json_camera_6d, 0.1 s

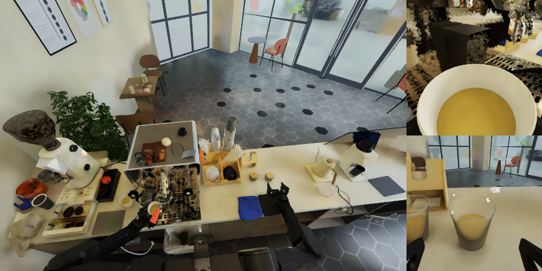R 529 357 1213, -2 -67 74, 100 -3 -1, 98. L -298 465 1031, 63 -47 62, 78 44 -45, 76. Camera 1222, -3 -70 -72
{"right": {"position": [0.529, 0.357, 1.213], "rotation": [-0.029, -0.744, -0.668, 0.999, -0.034, -0.006], "gripper": 0.098}, "left": {"position": [-0.298, 0.465, 1.031], "rotation": [0.067, -0.766, -0.640, 0.775, 0.443, -0.450], "gripper": 0.076}}

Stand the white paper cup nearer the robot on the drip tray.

{"right": {"position": [0.528, 0.357, 1.214], "rotation": [-0.029, -0.744, -0.667, 0.999, -0.034, -0.006], "gripper": 0.100}, "left": {"position": [-0.276, 0.458, 1.043], "rotation": [0.068, -0.773, -0.631, 0.759, 0.450, -0.470], "gripper": 0.076}}
